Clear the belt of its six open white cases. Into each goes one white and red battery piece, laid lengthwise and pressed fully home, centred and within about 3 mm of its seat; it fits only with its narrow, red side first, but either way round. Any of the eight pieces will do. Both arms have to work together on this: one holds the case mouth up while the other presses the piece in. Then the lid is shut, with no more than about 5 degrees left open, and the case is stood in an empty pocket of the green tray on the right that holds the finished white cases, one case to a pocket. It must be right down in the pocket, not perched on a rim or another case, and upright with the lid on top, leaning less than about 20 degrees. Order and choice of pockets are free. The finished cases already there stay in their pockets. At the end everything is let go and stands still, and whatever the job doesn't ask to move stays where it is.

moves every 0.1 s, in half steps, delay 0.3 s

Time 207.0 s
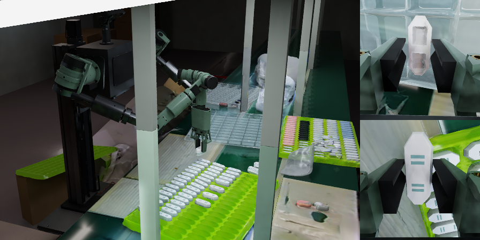C520 R522692663501600500564499423025e469650627 L525705765507597523473524407025e532658811

R483500351500552500500
R483500355498552501500
R485502361498550501500
R484502357500550500500
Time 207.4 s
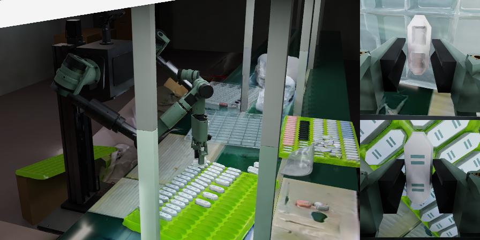C520 R518692632501600500530500405025e463655610 L525705765507597523473525407025e532658811

R483500351500552500500
R482502349500554500500
R482506349500554500500
R483514362500548500500
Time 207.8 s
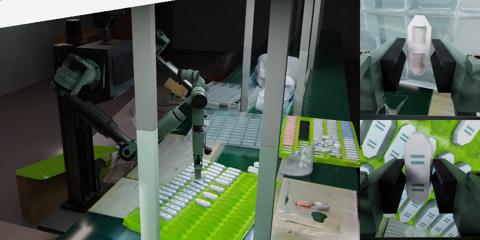C520 R516692605500600500496500400025e457656595 L525705765507597523473525407025e532658811

R486518377500542500500
R489518418500528500500
R495518456500516500500
R498510482500506500500
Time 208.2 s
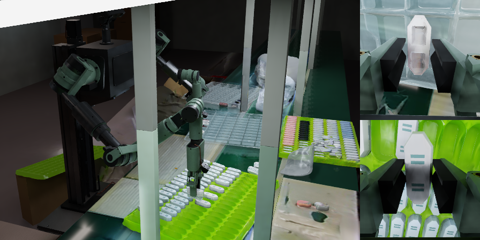C520 R512694575500600500459500409025e451655582 L525705765507597523473525407025e532658811

R499502496
hold
hold
R501512502503500498500 L499500498
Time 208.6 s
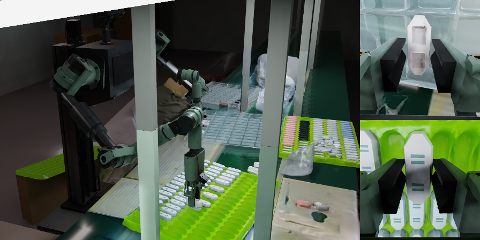C520 R511697566500600500449500414025e448655578 L525705765507597523473525407025e532657811

R502522503505500497500 L501500497
R499532503
R501536502
R500532500
R498526501
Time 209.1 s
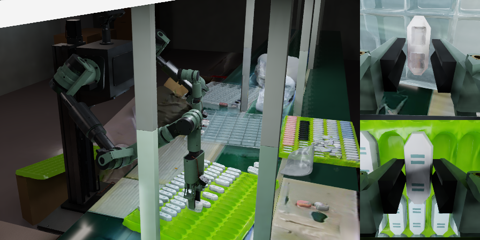C520 R511701566502600502449502414025e446656578 L525705764507597523474524407025e532657811

R498516501502500499514
R500504500502500499510
R500500500500500500508
hold
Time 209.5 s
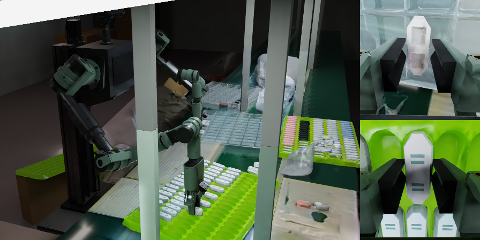C520 R511706566502600502449503414026e444658579 L525705764507597523474524407025e532657811

hold
hold
R500482500
R500464500
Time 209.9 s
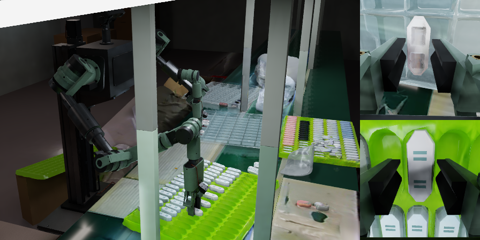C520 R511706566502600503449503414034e445658579 L525705764507597523474524407025e532657811

R502448499
R502440499
R503464501
R500492500
R500500500
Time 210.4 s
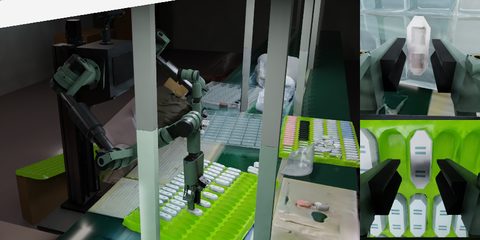C520 R511697566502600502449503414034e447656578 L525705764507597523474524407025e532657811

hold
hold
hold
L498502501
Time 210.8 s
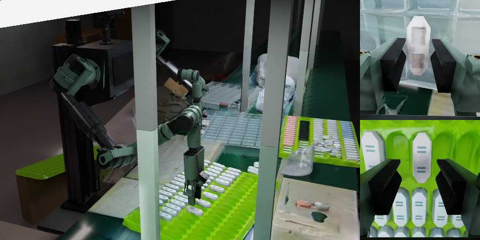C520 R512695566502600502449503414034e448654577 L525705764507597523473524407025e532657811

L499506503
L501506502
L501506502
L500504500
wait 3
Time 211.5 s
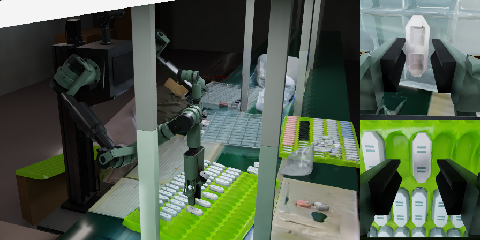C520 R512695566502600502449503414034e448654577 L525706764507597523473524407025e532658812

L501500502500498500495
L501500502500498500495
L500500500500500500491
L499502498498500501493
L499502498498500501495
L500500500500500500495
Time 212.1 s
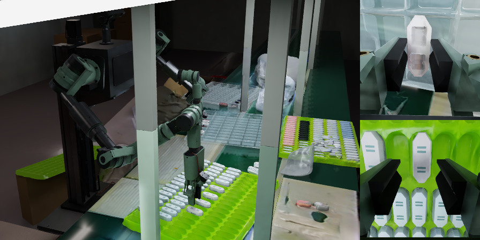C520 R512695566502600502449503414034e448654577 L525706765507597523473525407021e532658812

L500500500500500500506
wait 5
L498496497
L498492497
L499486498
L499480498
L500488500
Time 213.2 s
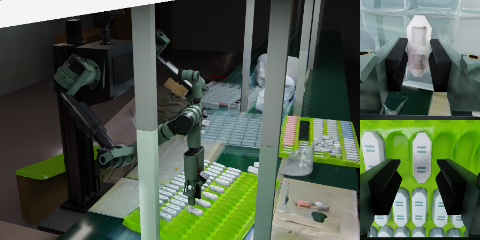C520 R512695566502600502449503414034e448654577 L525705764507597523474524407020e532657812

hold
hold
hold
L499482496
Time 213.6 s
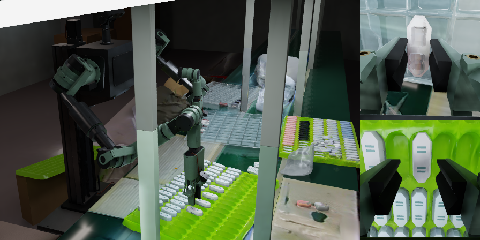C520 R512695566502600502449503414034e448654577 L525703764507597523474524407020e533657810

L499466496
L485472438498518504500
L469484381496534508500
L463494354493560512500e506450393
L462500345491584516500e506442400
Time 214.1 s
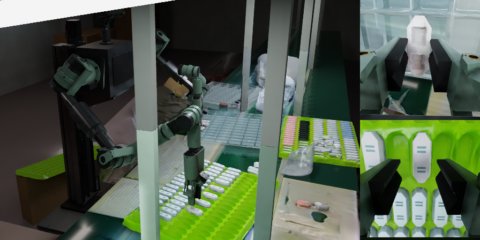C520 R512695566502600502449503414034e448654577 L524698759507597522468523408020e534654803

L461500336490592514500
L457500330489596512500
L458500336489592509500
L460498342490588507500
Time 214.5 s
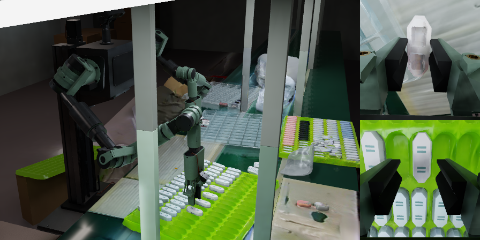C520 R512695566502600502449503414034e448654577 L517698730506599514426514434020e534645784

L462506352491572504500
L463514361491558501500
L480520422496532501500e475462452
L493522478499506498500e498478487
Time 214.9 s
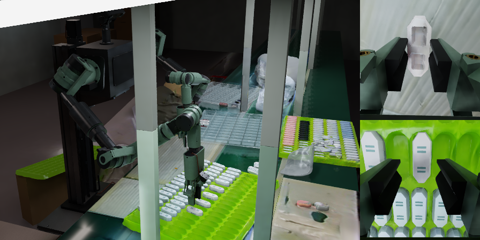C520 R512695566502600502449503414034e448654577 L507699691505600501400505504020e528633763

L501514497
hold
hold
hold
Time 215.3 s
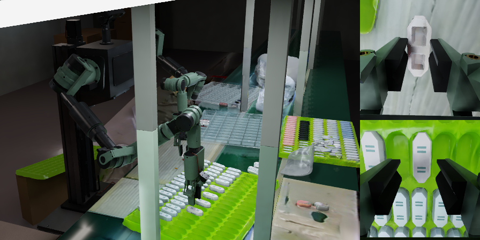C520 R512695566502600502449503414034e448654577 L504703681505600499402505519020e524627754

L503506501499500503500
L503512501
L501514502
L500512500
L500506500501500502516e508486502
